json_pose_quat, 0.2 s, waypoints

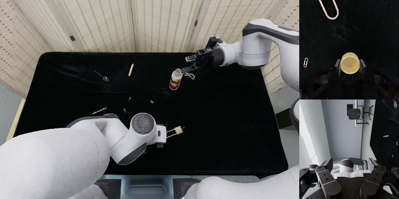R 542 -181 278, -28 96 1, -1 1 -100, 70. L 260 3 52, 0 2 -100, -100 4 0, 36. Camera 135 -25 852, 40 0 -92, -1 -100 -1
{"right": {"position": [0.542, -0.181, 0.278], "rotation": [0.704, -0.696, -0.098, 0.102], "gripper": 0.070}, "left": {"position": [0.260, 0.003, 0.052], "rotation": [0.006, -0.694, 0.720, 0.008], "gripper": 0.036}}

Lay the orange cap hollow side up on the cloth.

{"right": {"position": [0.542, -0.182, 0.278], "rotation": [0.702, -0.699, -0.097, 0.098]}, "left": {"position": [0.268, -0.003, 0.037], "rotation": [-0.002, -0.702, 0.713, 0.001], "gripper": 0.000}}
